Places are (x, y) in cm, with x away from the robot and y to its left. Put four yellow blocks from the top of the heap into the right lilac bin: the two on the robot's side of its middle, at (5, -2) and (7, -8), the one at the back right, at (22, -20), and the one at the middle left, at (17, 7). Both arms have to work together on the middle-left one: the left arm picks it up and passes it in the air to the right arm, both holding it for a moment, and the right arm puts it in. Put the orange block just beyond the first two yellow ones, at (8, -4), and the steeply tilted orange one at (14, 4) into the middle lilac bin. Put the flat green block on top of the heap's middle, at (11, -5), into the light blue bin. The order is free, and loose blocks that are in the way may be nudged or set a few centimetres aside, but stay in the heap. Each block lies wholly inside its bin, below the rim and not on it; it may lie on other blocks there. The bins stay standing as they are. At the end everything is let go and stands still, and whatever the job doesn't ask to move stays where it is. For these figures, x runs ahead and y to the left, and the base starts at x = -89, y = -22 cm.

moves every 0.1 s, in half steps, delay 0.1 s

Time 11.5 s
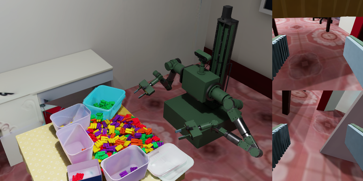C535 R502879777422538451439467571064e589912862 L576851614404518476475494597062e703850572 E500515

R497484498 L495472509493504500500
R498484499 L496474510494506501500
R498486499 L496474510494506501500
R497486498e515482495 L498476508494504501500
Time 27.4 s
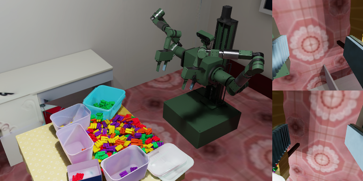C535 R547770705481597483574526562064e538699797 L588770642475596492412474461062e683696614 E500515

B519504501
B519505501
B519505501
B519505501
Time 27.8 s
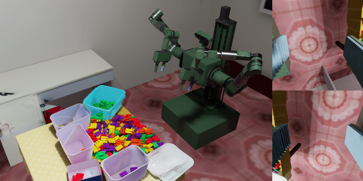C535 R543770701481597483574526562064e534699794 L584770638475596492412474461062e679696611 E500515

B519504501
B519504501
B519504501
B519504501
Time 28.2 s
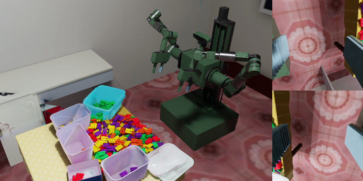C535 R540770698481597483574526563064e531699790 L581770635475596492412474461062e676696607 E500515

B519505501
B519505501
B519505501
B519504501
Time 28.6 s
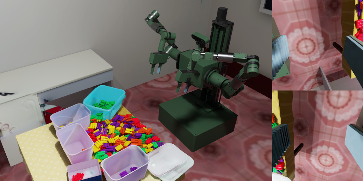C535 R536770694481597483574526563064e527699787 L577770631475596492412474461062e672696604 E500515

B519504501
B519504501
B519504501
B519505502
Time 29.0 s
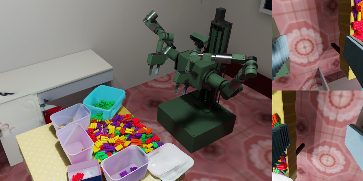C535 R532770691481597483574526563064e523699783 L573770628475596492412474461062e669696601 E500515

B518505502
B518505501
B519504501
B519504501
